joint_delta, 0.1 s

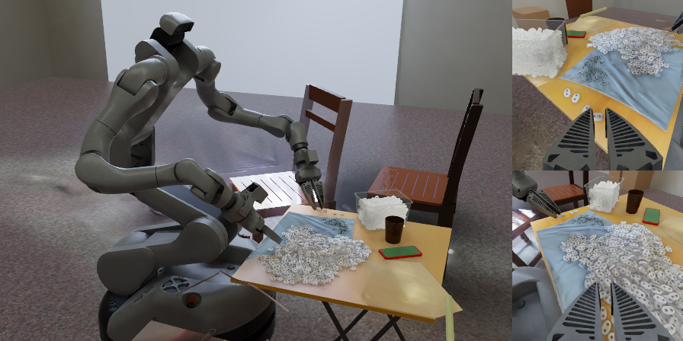R joints -76 -42 5 -130 9 -43 47, 406 -146 66, 41 58 -71, 82 -58 0, 20. L joints 73 44 -9 -103 -12 20 -53, 445 255 20, 46 -58 -67, -78 -62 0, 21. Base. Camera 882 -1600 854, -33 88 -34, 94 35 0

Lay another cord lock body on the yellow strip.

R500500500500500500500501 L500499501496503504505511 B500500500
